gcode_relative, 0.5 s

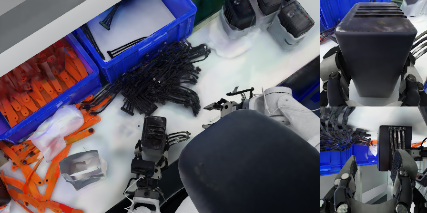R 295 -191 107, 47 57 -67, -79 61 -2, 58. L 332 -7 89, 73 -68 0, -68 -73 4, 76. Camera 132 112 1298, 23 -17 -96, -59 -81 0

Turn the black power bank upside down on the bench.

T1 G91 G1 X0.5 Y-0.1 Z0.2 A0.1 B0.0 C0.0 S60.0
T2 G91 G1 X-2.0 Y-2.0 Z-0.1 A1.4 B-1.5 C0.0 S36.3
